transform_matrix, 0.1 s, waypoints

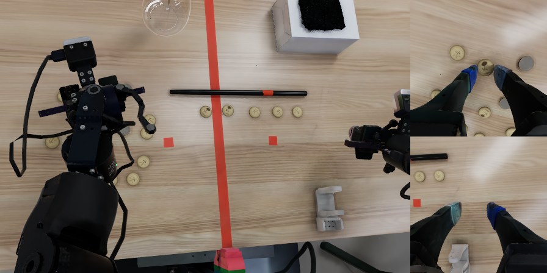R 287 -262 90, 49 -3 -87, -7 -100 0, 33. L 373 242 32, 40 11 -91, 26 -97 0, 23. Camera 151 201 701, 20 -24 -95, -6 -97 23
right matrix: 0.867 -0.066 0.494 0.287 -0.056 -0.998 -0.035 -0.262 0.495 0.003 -0.869 0.090; gripper: 0.033
left matrix: 0.880 0.258 0.399 0.373 0.235 -0.966 0.107 0.242 0.413 0.000 -0.911 0.032; gripper: 0.023

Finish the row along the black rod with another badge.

right matrix: 0.872 -0.053 0.487 0.287 -0.045 -0.999 -0.028 -0.262 0.488 0.003 -0.873 0.091
left matrix: 0.900 0.162 0.404 0.363 0.147 -0.987 0.069 0.198 0.410 -0.003 -0.912 0.037; gripper: 0.012
